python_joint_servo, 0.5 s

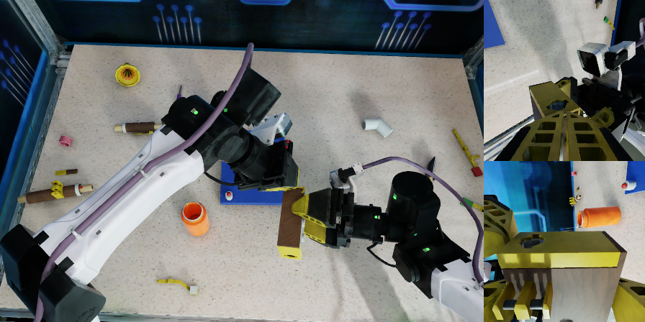R joints 21 70 29 17 -60 71, 229 -65 189, 12 97 -20, -6 -19 -98, 76. L joints -39 106 104 -63 34 -42, 274 -42 233, -9 -65 -76, -7 -75 65, 0. Camera 34 34 826, 43 1 -90, 4 -100 1
right.servo_j([0.361, 1.221, 0.507, 0.294, -1.051, 1.234])
right.gripper.move(0.076)
left.servo_j([-0.684, 1.848, 1.821, -1.094, 0.597, -0.730])
left.gripper.move(0.000)

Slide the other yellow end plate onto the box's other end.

right.servo_j([0.361, 1.226, 0.515, 0.327, -1.067, 1.228])
right.gripper.move(0.035)
left.servo_j([-0.693, 1.822, 1.783, -1.082, 0.575, -0.745])
